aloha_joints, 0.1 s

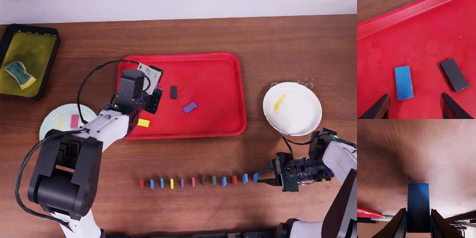R joints -25 89 36 -56 -38 58, 179 -213 43, 2 67 -74, -100 -2 -5, 19. L joints -18 110 59 8 6 8, 458 91 60, 66 -31 -69, -45 -89 -3, 46. Camera 27 28 902, 36 -1 -93, -4 -100 0
[-0.306, 1.923, 1.021, 0.139, 0.098, 0.133, 0.48, -0.428, 1.551, 0.636, -0.979, -0.671, 1.005, 0.20]

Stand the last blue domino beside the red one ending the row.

[-0.311, 1.980, 1.055, 0.208, 0.029, 0.047, 0.48, -0.428, 1.551, 0.636, -0.979, -0.671, 1.005, 0.13]
